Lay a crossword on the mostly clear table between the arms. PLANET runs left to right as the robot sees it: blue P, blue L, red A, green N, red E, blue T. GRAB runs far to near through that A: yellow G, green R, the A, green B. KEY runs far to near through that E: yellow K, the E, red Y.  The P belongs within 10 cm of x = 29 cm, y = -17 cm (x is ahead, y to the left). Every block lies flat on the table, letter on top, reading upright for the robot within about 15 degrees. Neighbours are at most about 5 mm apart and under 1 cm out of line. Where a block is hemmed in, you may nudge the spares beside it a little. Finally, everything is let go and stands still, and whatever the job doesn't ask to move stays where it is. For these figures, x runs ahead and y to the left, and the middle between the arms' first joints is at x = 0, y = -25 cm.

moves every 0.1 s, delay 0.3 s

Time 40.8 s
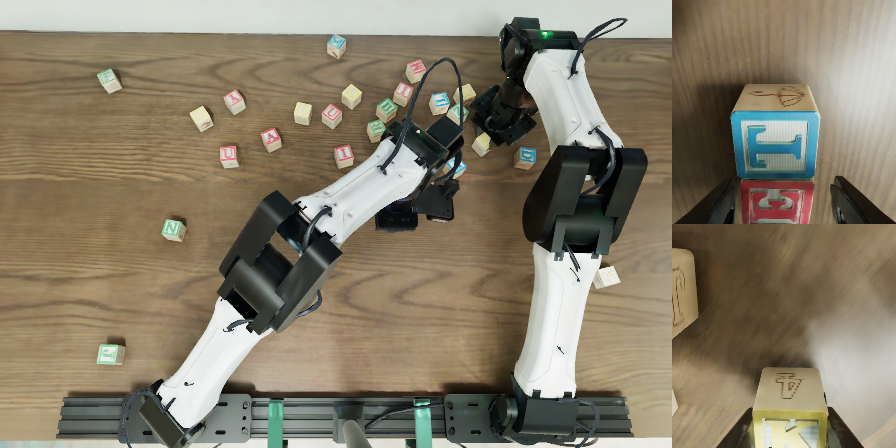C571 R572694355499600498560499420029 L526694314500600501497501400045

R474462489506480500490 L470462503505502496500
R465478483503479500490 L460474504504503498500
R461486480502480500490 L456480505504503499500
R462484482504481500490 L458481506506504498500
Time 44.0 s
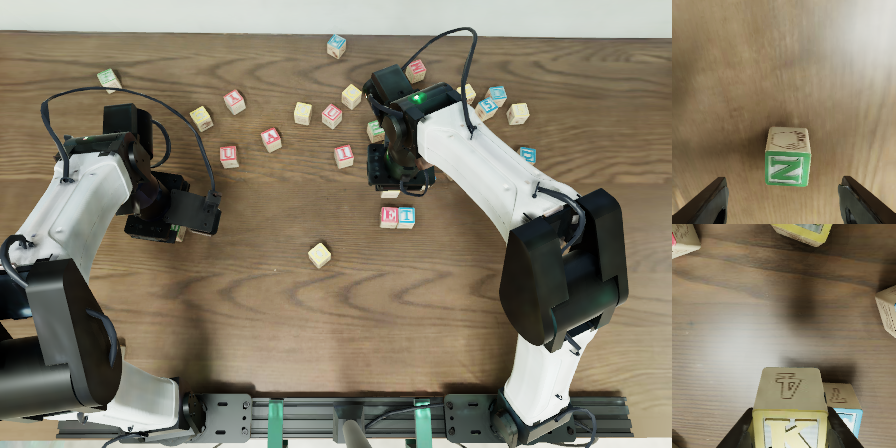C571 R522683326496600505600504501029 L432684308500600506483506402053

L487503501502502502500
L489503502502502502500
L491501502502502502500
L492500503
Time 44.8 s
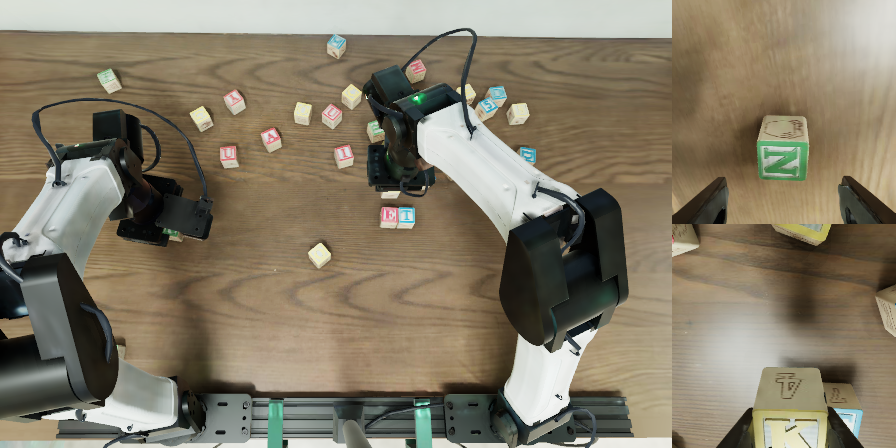C571 R522683326496600505600504501029 L429686308500600507481506402053

L494498502
L497498501
L498498501
L499498501
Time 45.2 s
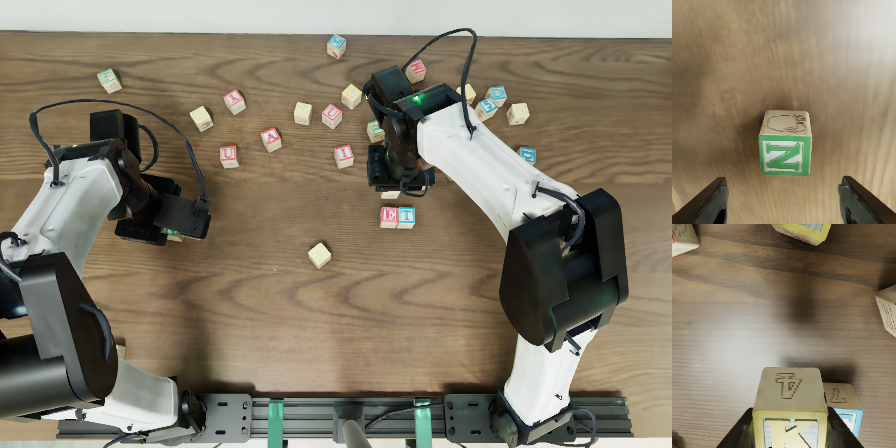C571 R522683326496600505600504501029 L428686309499600508481507402053

hold
hold
hold
hold
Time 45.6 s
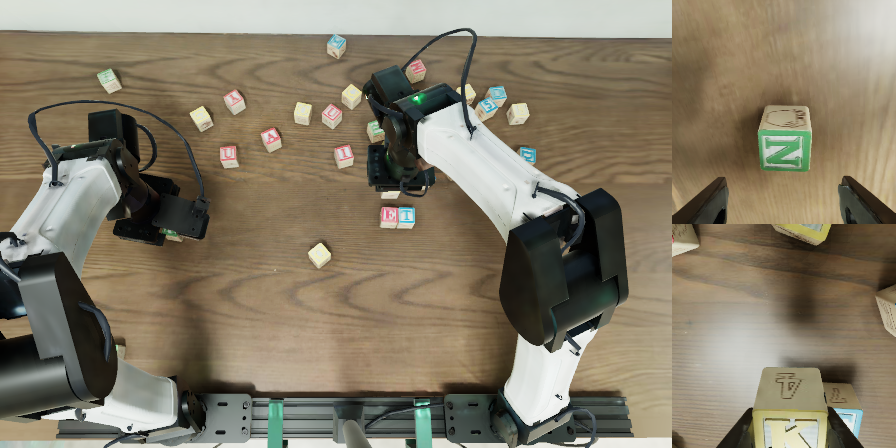C571 R522683326496600505600504501029 L427686309498600508480507402053

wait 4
R501511501497501500490 L500507501499500499500
R503519502496501500490 L500514502497500499500
R504523502495501500490 L501517501496500499500
R505525500494501499490 L502520499494500498500
R505522498495501499490 L502518498495500498500
R504520498496500499490 L502516499495500499500
R505518497496500498490 L502514499496500499500
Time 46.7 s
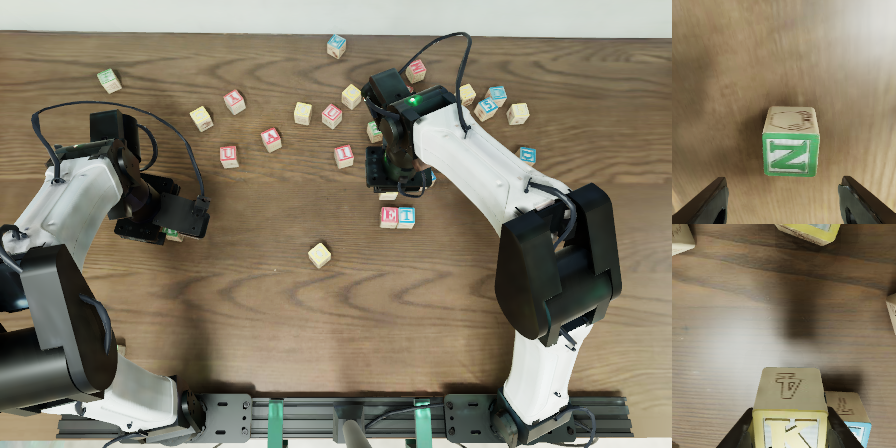C571 R522687326496600502600504501029 L427689310498600507480506402053

R505517498496501498490 L502513499496500499500
R505515496496501499490 L502512498496500499500
R506514494497501499490 L502513497496500499500
R506512493497501499490 L502511498497500499500
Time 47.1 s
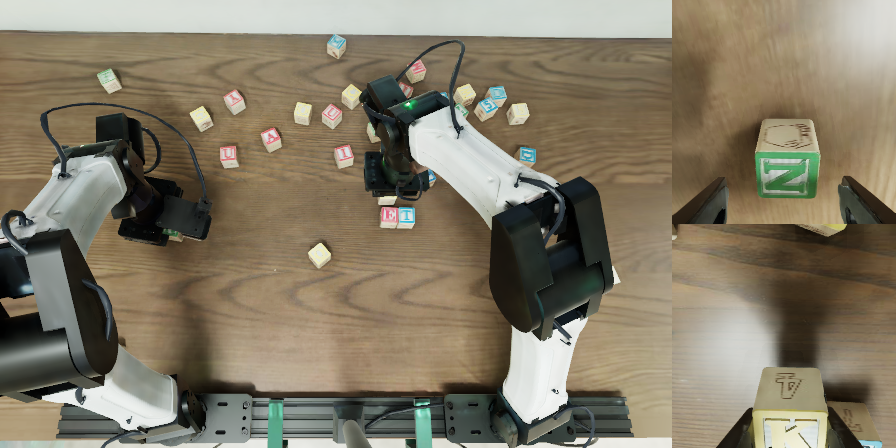C571 R522690325497600501600503501029 L427692309499600504480504402053

R505509493497501499490 L502510498497500499500
R503505497 L502509497497500499500
R502503499 L502509497497500499500
R502502500 L502509497497500499500
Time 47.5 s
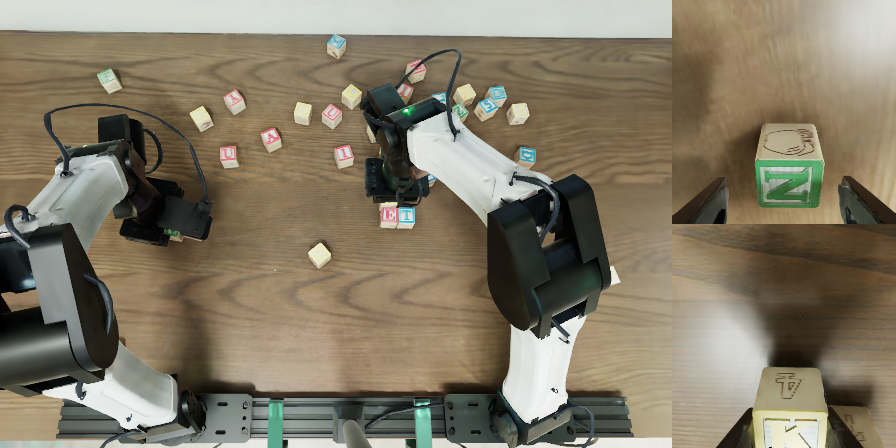C571 R523694323497600498600503501029 L427693310499600504480504402053

R502502500 L502509496497500499500
R502502500 L502507497
R502502500 L502504498
R502502500 L502502499
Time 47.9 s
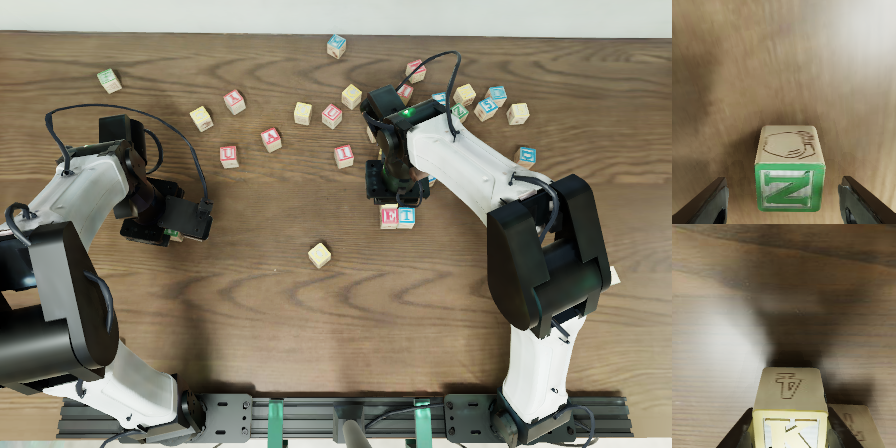C571 R523694323498600498600503501029 L427694309499600503480502402053

R502502500
R502502500
R501502500
R501502500
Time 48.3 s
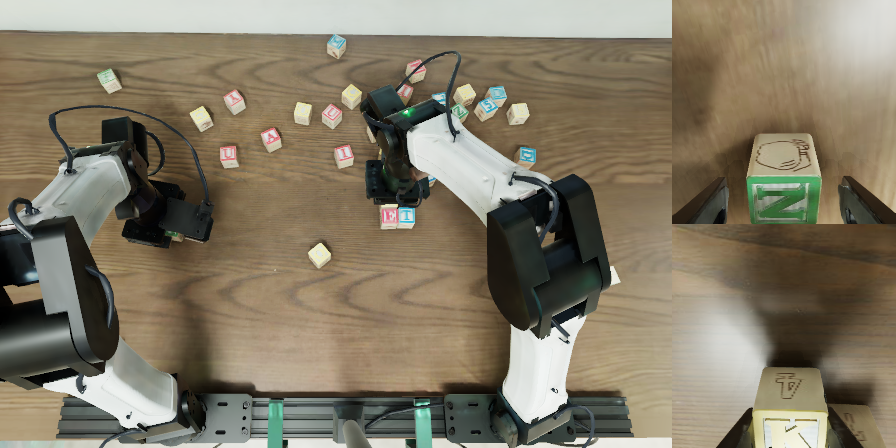C571 R523694323497600498600503501029 L427695309500600501480501402053

R501502499
R500502500
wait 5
R500499500501500500519 L500500500500500500467
R500499500501500500519 L500500500500500500467
R500499500501500500512 L500500500500500500484
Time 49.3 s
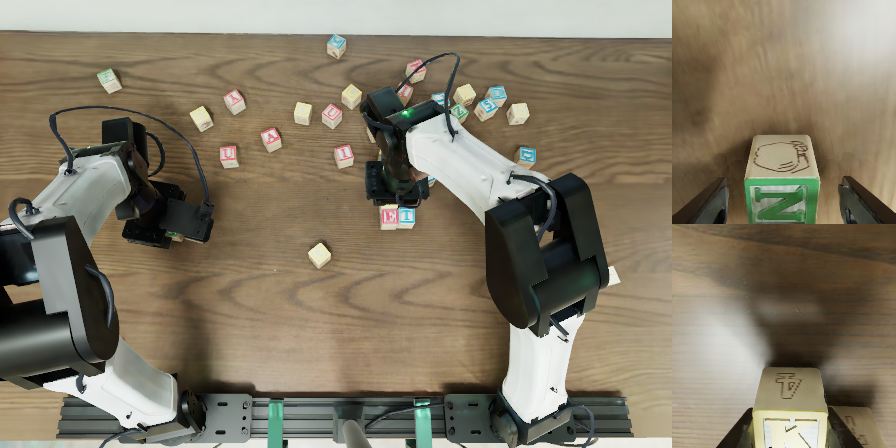C571 R523694323498600497600502501029 L427695309500600501481501402053

L500500500500500500493
L500499500500500500493
L500499500500500500493
R500487501502500501500 L500484501503500500490
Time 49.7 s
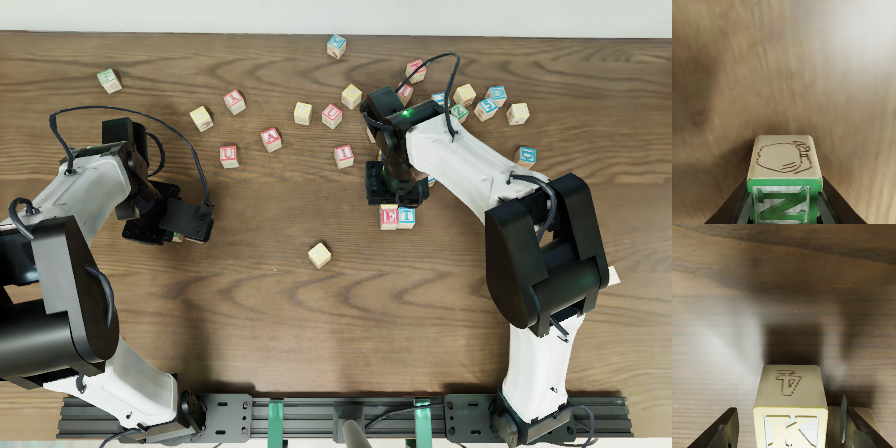C571 R523695323498600497600502501046 L427695309500600501481501402028

R500475501504500502500 L500469501507500501490
R499463502507500503500 L500453503512500502490
R498453503509500504500 L499442505516500503490
R503456512510498504500 L510453503511499502490
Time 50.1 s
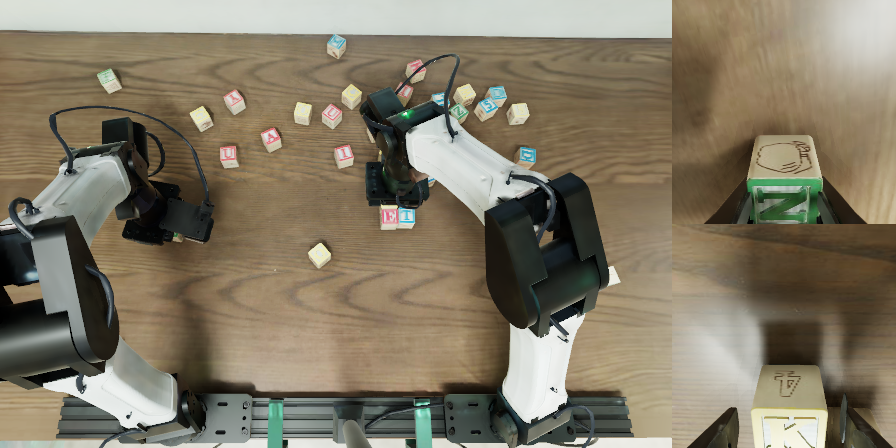C571 R523695322498600497600502501046 L427694308500600502481502402028

R508465520510496503500 L521467502505498500490
R514475532510495501500 L534481504502497499490
R517478541510494501500 L539483510503497500490
R517480545510494501500 L540483512504496500490
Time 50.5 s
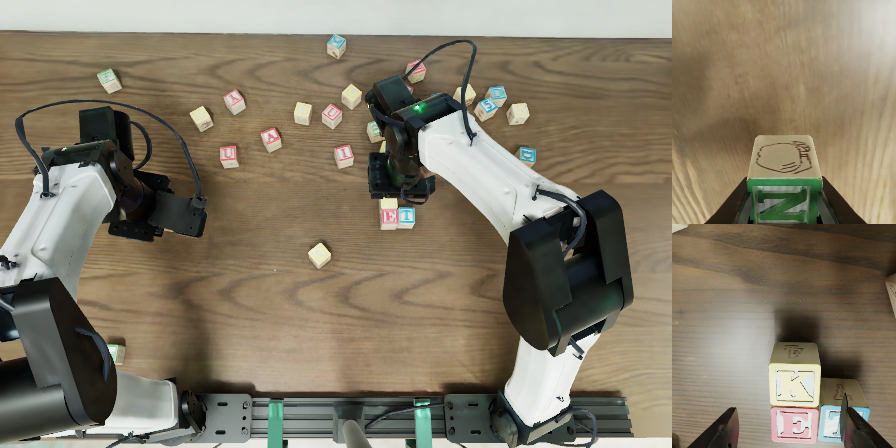C571 R523685324494600504600506502046 L430681308498599511481511402028

R518490544508493499500 L539483512504494500490
R519497542507493498500 L540485511503494500490
R519499541507493498500 L539486510503493500490
R519496543508493499500 L539489510502493500490
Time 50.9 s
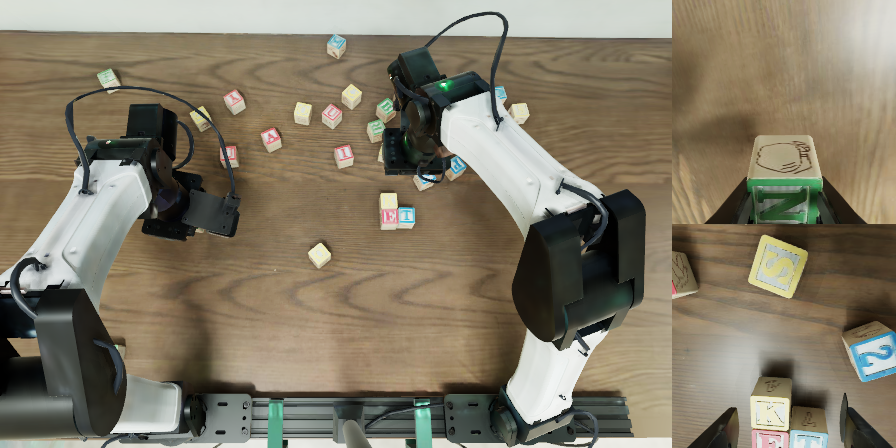C571 R529679336492599513600507505046 L444680309500599510481510402028

R519495546508493499500 L539491510501493500490
R519495545508493499500 L539491510502494501490
R518496544508493498500 L540490510502494500490
R518497542507492498500 L540490510502494500490
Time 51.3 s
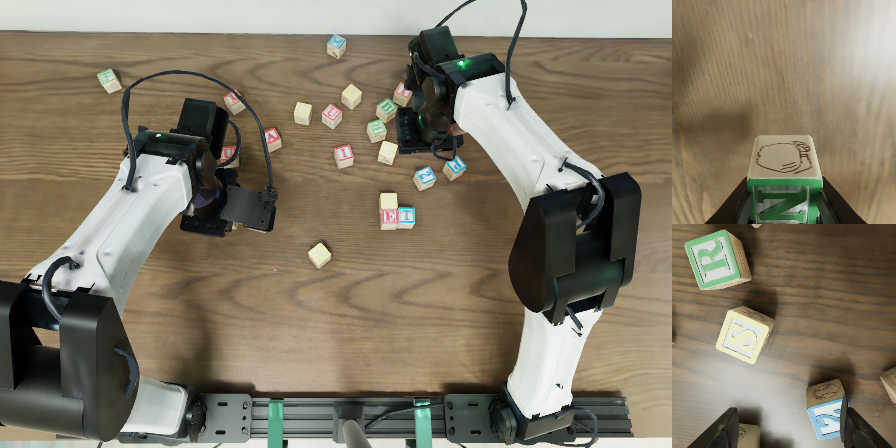C571 R534680347492598519599506510046 L458679310501600510484510402028

R518496542507493498500 L540490511502494500490
R520500541507493499500 L541490510502494500490
R520502541507493499500 L542490510502494500490
R519504539506493499500 L541490510502494500490
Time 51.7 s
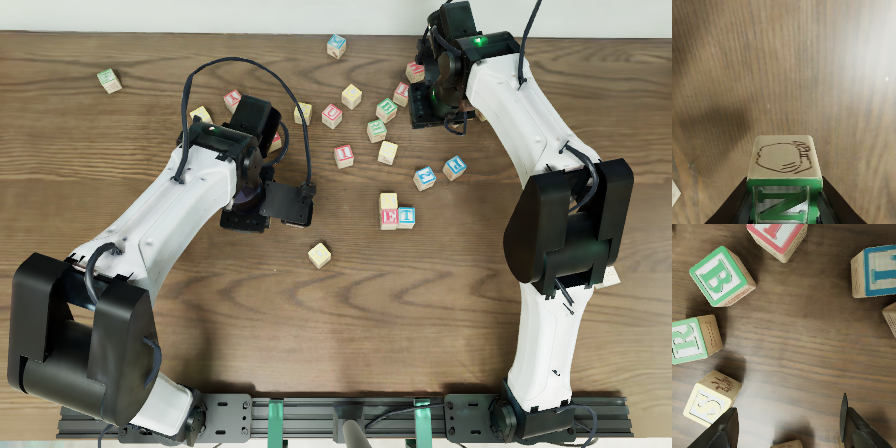C571 R540680361492596525599504515046 L472679311502600508487508401028

R516509534506493499500 L542491510502494500490
R513514529507493499500 L543491509502495499490
R511516526507493499500 L542491509502495499490
R507510518505495499500 L543493509502495499490
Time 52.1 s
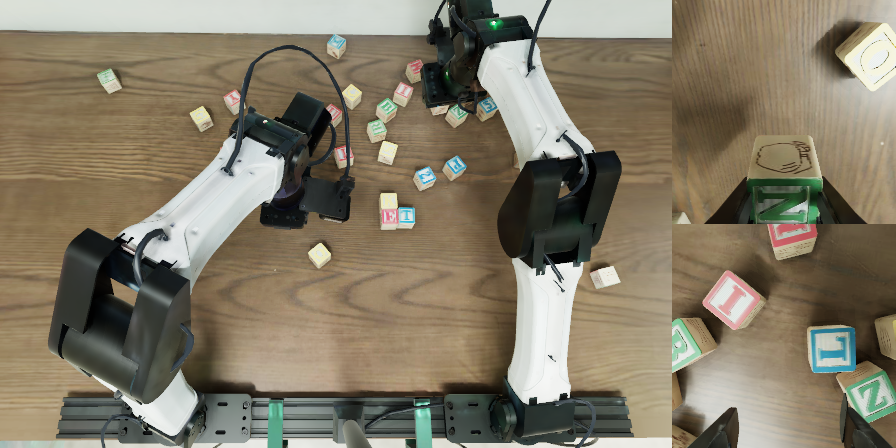C571 R546682372492595531598502519046 L486679312502600507490507401028

R505504511502496499500 L541495508502495499490
R502498508502497500500 L538496507502496499490
R502495507503498500500 L530495506502496499490
R502496506 L524497506502497499490
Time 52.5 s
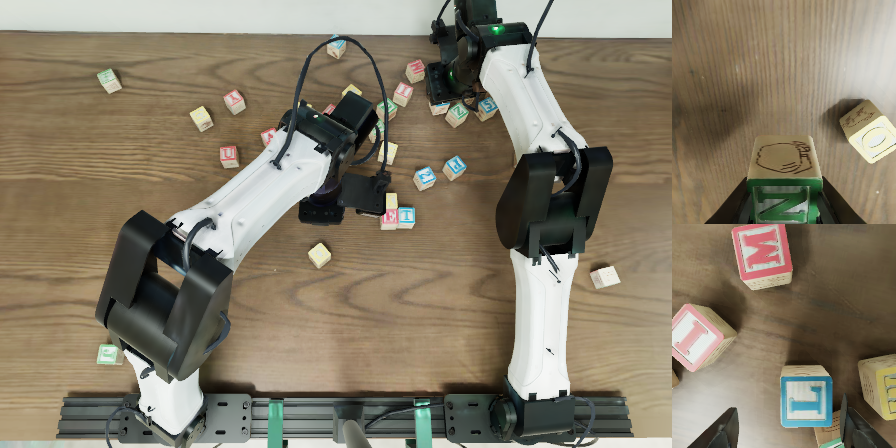C571 R549687377491594534597500523046 L500680313502600506493506400028

R502497505 L519498506502497499490
R502497504 L517500505501498499490
R502498504 L515499505
R501499503 L514498505
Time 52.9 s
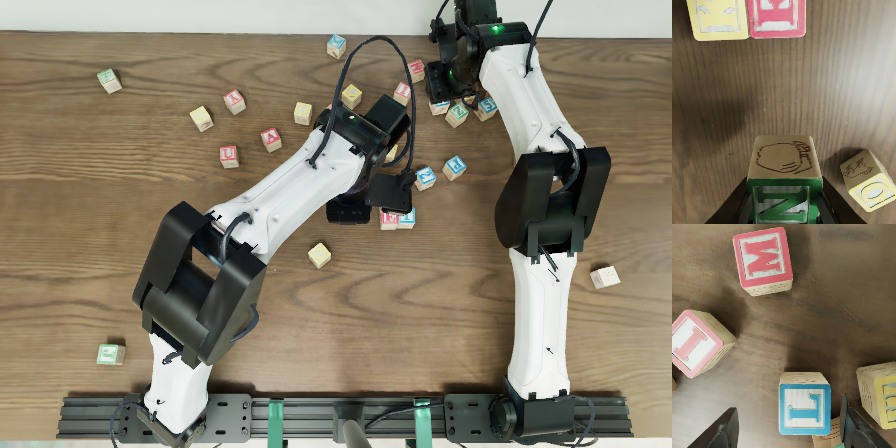C571 R548686378491593535597500524046 L507682314502600506496506400028

L514497504502499498490
R500502500 L514496504502499498490
L515496504502499498490
L514496505502500498490
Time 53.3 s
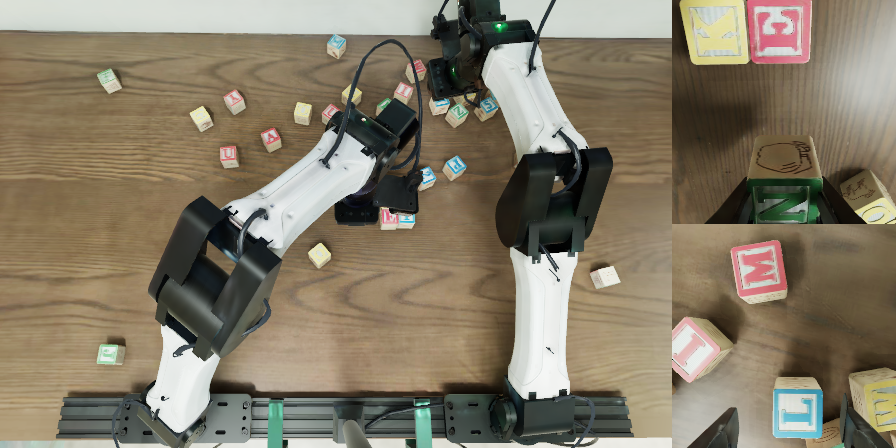C571 R549685379491593537597500525046 L510684314501600504498504400028

L511494505503500498490
L509493505503501498490
L509492506503501498490
L509492506503501498490
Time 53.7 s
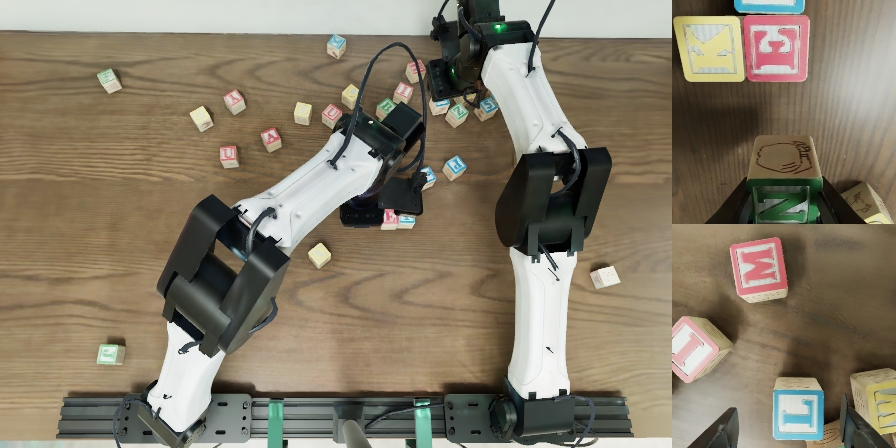C571 R549686379491593536597500525046 L511685314501600504499504400028

L508492506503501498490
L506493504502501498490
L504496502
L502497502
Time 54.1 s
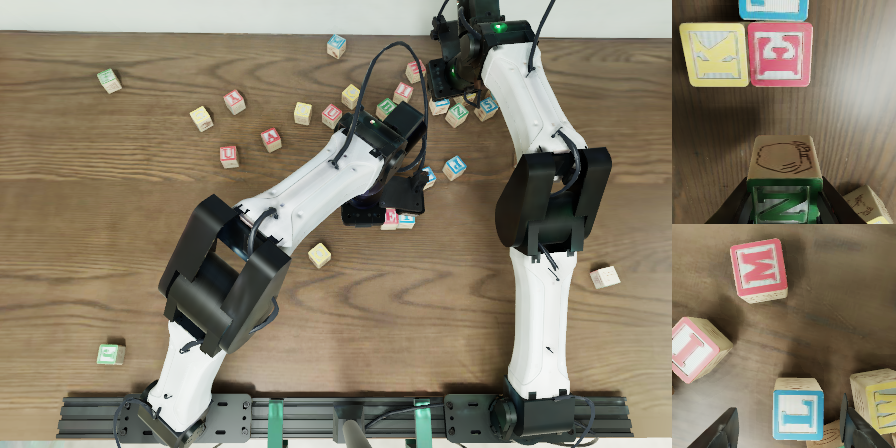C571 R549686379491593536597500525046 L513684315502600505499505400028

L501498501
hold
hold
hold
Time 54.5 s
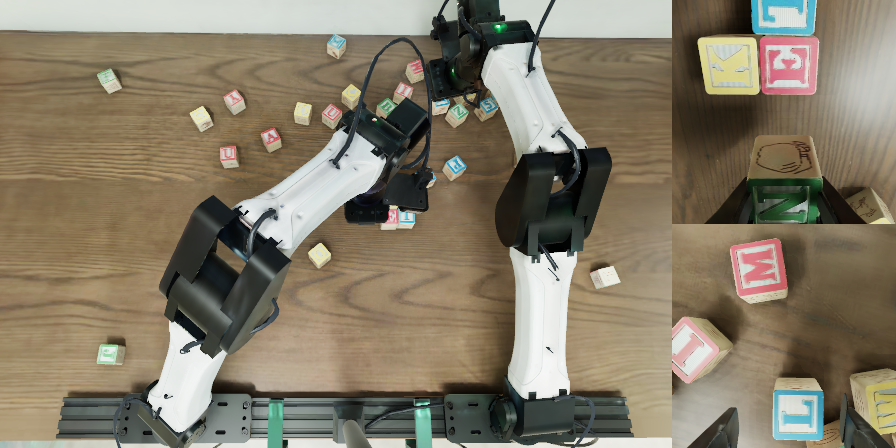C571 R549686379491593536597500525046 L514684315503600506499506400028

R501507500499500500500 L502509500499500501490
R501513500 L504517500498500502490
R502516500498501500500 L504521500498500503490
R501518498 L504521500498499503490
R501518497497500499500 L504516501499499502490
R500516497497500500500 L504512502
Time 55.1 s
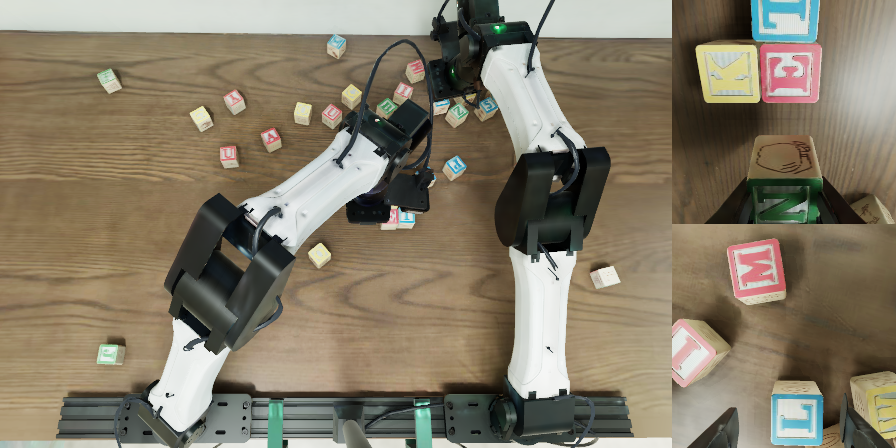C571 R549687380491593537597500525046 L515687315502600504498504400028

R500515496497500500500 L503510501499499501490
R500514496 L502509501
R500509497 L501507501
R501511495497500500500 L502507499
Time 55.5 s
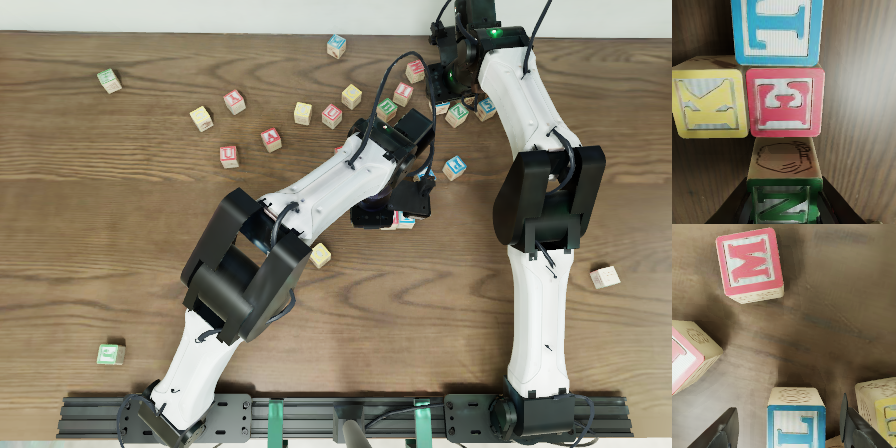C571 R549691380491593535597500524047 L516692315501600503498503400028

R501513493496500499500 L505506500499499501490
R501514493496500499500 L506505500
R501512494497500499500 L503505499
R501509494 L499503498
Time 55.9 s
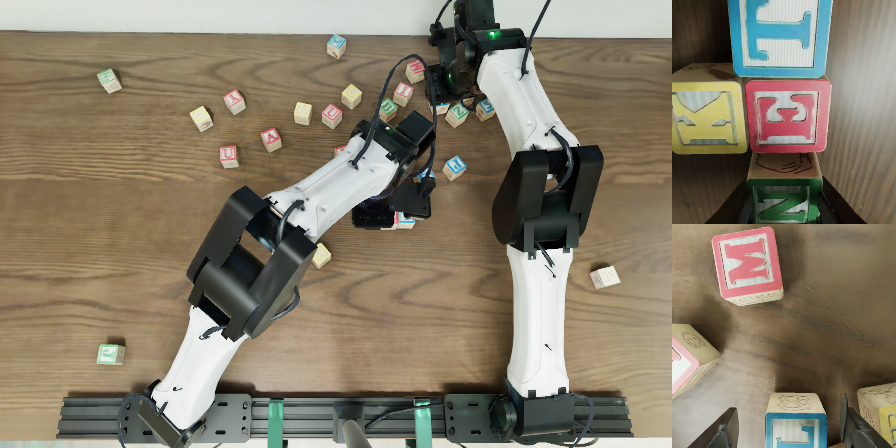C571 R549692380491593535597500524047 L517693316500600502498502400028

R501508494 L498502498
R501508494 L498502498
R501509494 L498502498
R501507495 L499502499
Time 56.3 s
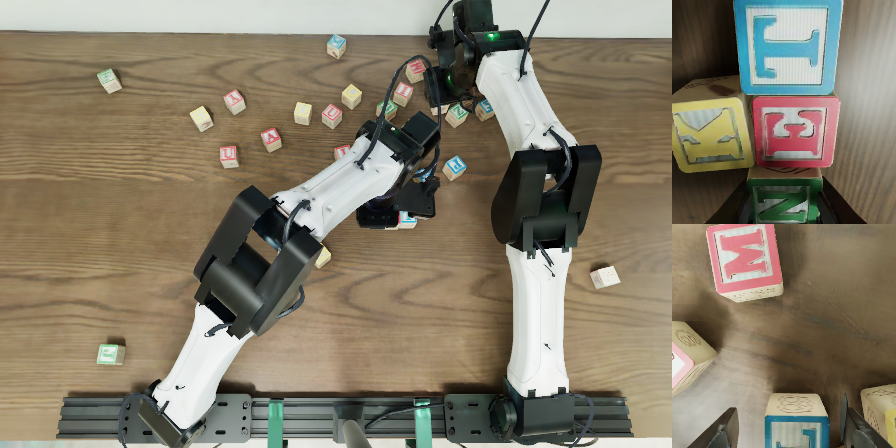C571 R549693380491593535597500524047 L518694316501600502498502400028

R500503497 L499502499
hold
hold
hold
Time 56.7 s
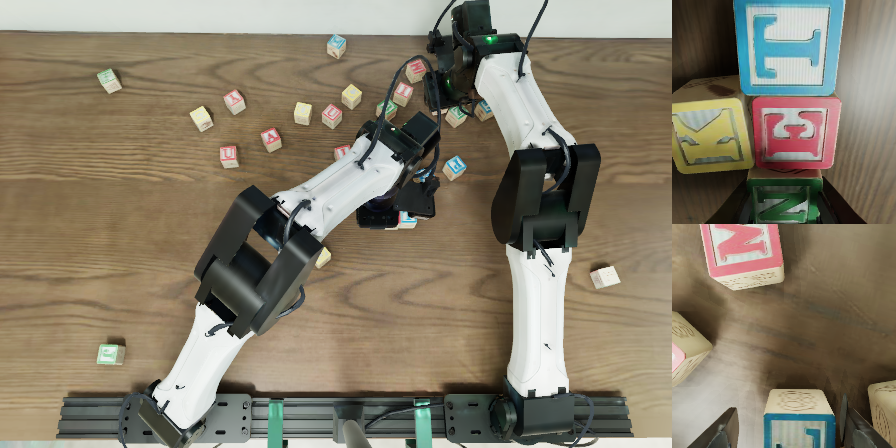C571 R550695379491594533597501524047 L518695316500600502499502400028

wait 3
R499499500500500500474 L499500500500500501518
R500499500500500500475 L500500500500500501519
R500499500500500500488 L500500500501500500513
R500499500500500500492
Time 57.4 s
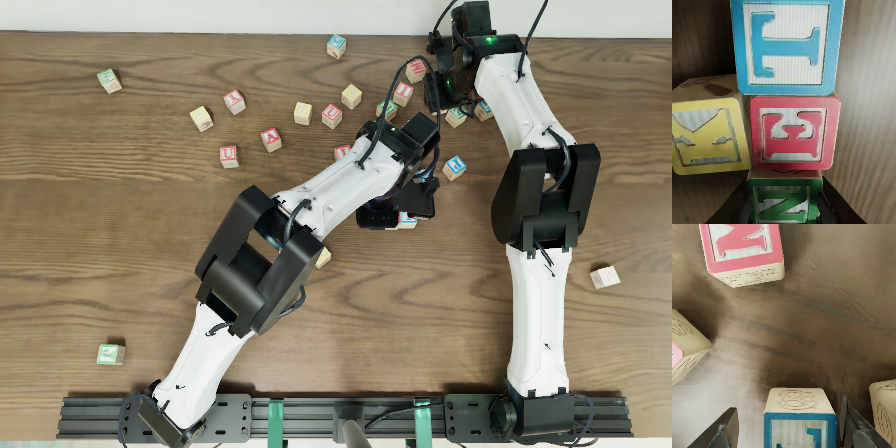C571 R550695379491594533597501524033 L518695315500600501499501400033

R500499500500500500492
R500499500500500500492 L498500499
R500484500502500500490 L498488500502500499500
R499470500504500501490 L498476500503500498500
R500455501506500501490 L499463500505500496500
R499440502509500501490 L500450501507500494500
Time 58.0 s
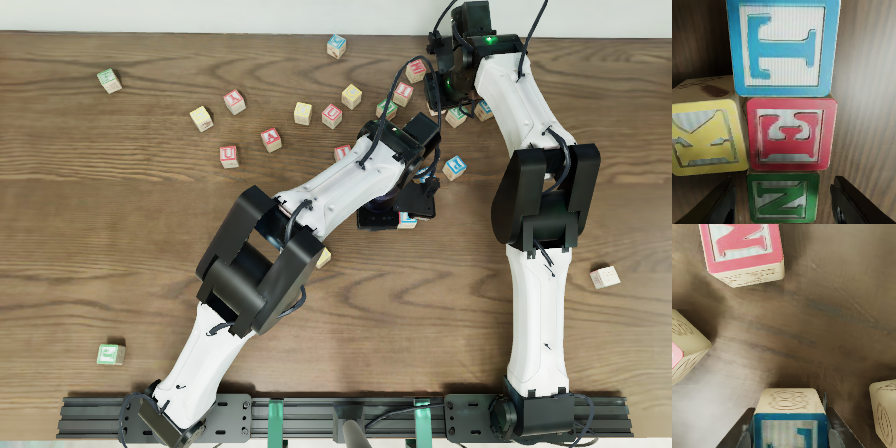C571 R550695379491594533597501524030 L518695315500600501499501400046

R499445505507521510490 L492451508507497494508
R499458504504542519490 L484459515505493495508
R500475503500554524490 L474474522503491496500
R499482503499557526490 L466480531503489496500
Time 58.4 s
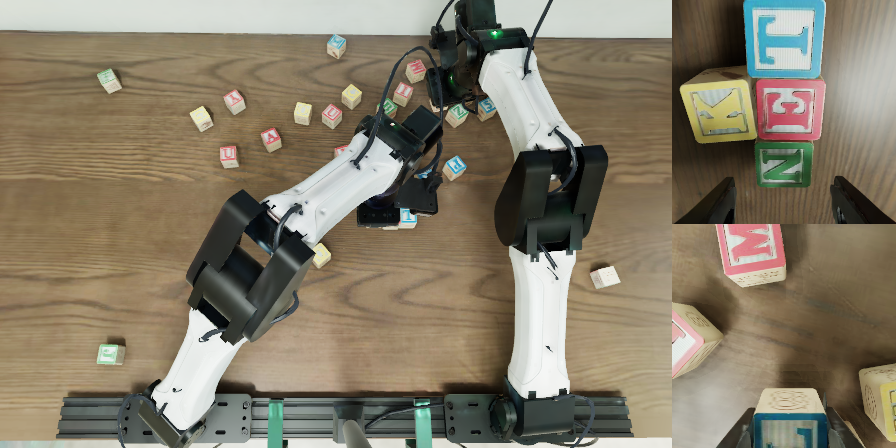C571 R550686378491593536598501522030 L518685316503600506499506400049

R500483503499553524490 L466480533503490496500
R500483503499552524490 L468480532503492495500
R500483503499553524490 L470481533503493495500
R499482503499551523490 L472483531503495495500
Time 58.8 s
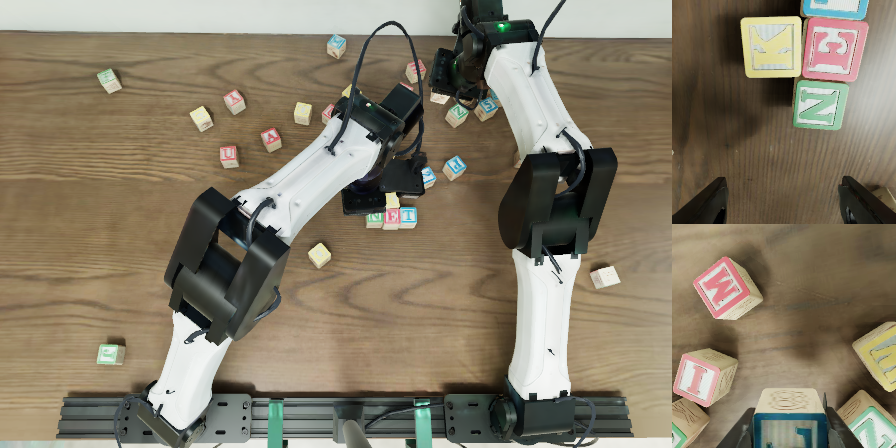C571 R550684379490592537593522471030 L509683322503600506510505401053

R499483503499551523490 L470487531503495495500
R500482503499552524490 L469492530501495496500
R500482504499550523490 L470495529500495496500
R504479499498539513490 L469498530500495496500
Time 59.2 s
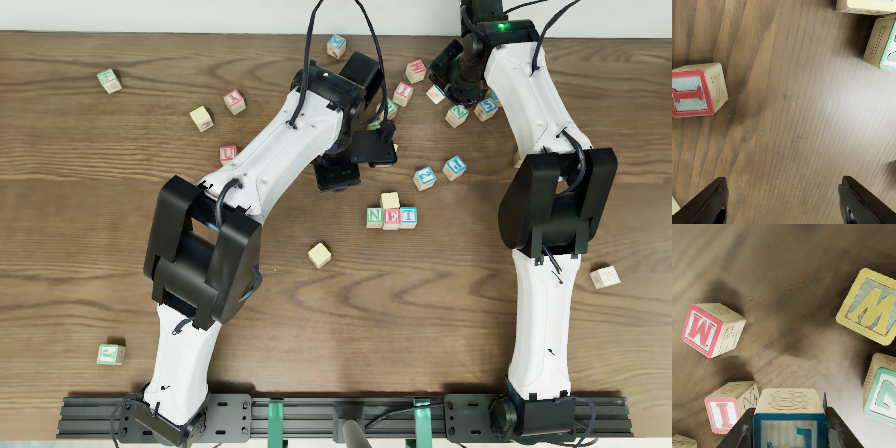C571 R551684379490592538562535430030 L499679332505599509520508402053

R508475494497528504490 L468500529500495496500
R511474497498519497490 L469500528500495496500
R518483491497515493490 L469502528500495496500
R523494485496513491490 L469506529500495496500
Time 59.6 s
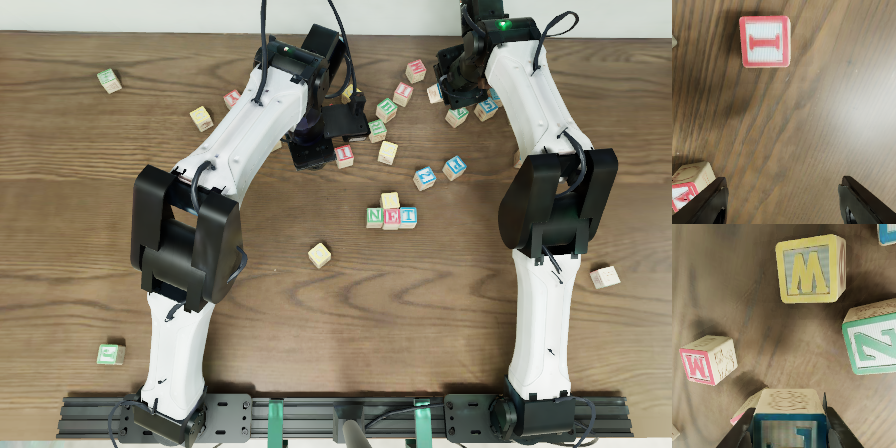C571 R553682376492594534523535409029 L488678341507599510528508404053

R525501478494512490490 L469508528499495497500
R530496471493512489490 L471514525499494497500
R532482470495512488490 L474519523500494496500
R530475476498511489490 L479517518500495496500
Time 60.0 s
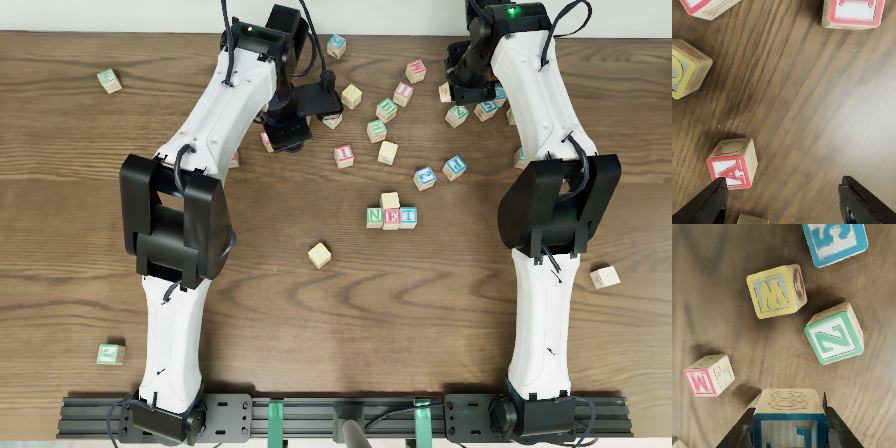C571 R558682371502596526514526404029 L478680350508599510536507407053

R534475476499511488490 L488510514501497496500
R537480472497512487490 L494501510502499497500
R534484474497511487490 L499497508502500497500
R532493477497512485490 L499496507502500497500
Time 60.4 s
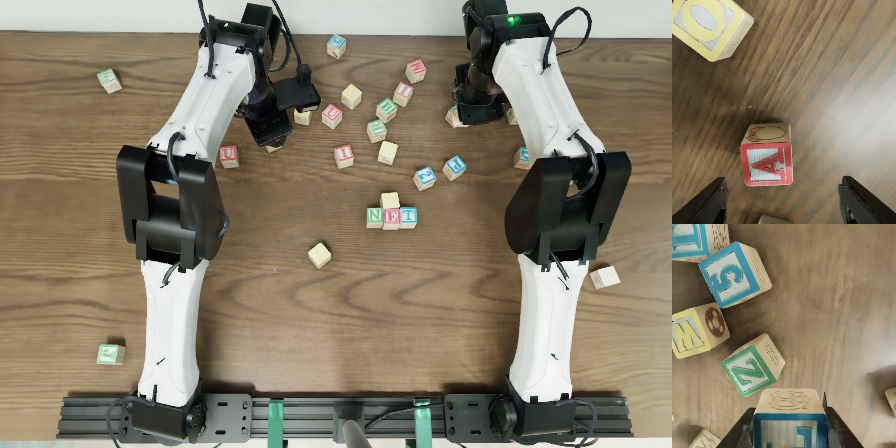C571 R564681362514598517509516402029 L471687355508599508542504409053

R530501478497513484490 L499498506502500498500
R524500483498511487490 L498499505
R518503491499508491490 L497499505
R512506497499505494490 L497500504
